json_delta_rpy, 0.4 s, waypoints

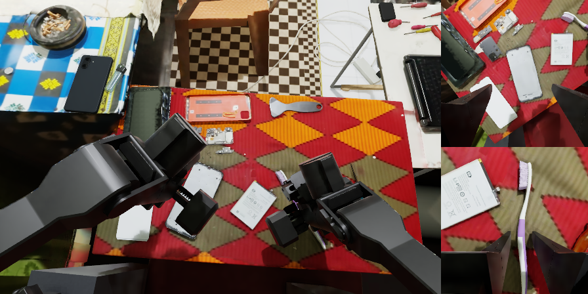R 244 -180 16, 21 12 -97, 53 -85 1, 29. L 249 77 137, 23 -15 -96, -57 -82 0, 86. Camera 133 -14 677, 34 3 -94, 8 -100 0

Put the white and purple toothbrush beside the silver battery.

{"right": {"position": {"x": 0.8, "y": -40.0, "z": 45.1}, "rotation": {"roll": -0.3, "pitch": 0.0, "yaw": 0.0}, "grip": 0.97}, "left": {"position": {"x": 0.0, "y": 0.0, "z": 0.1}}}
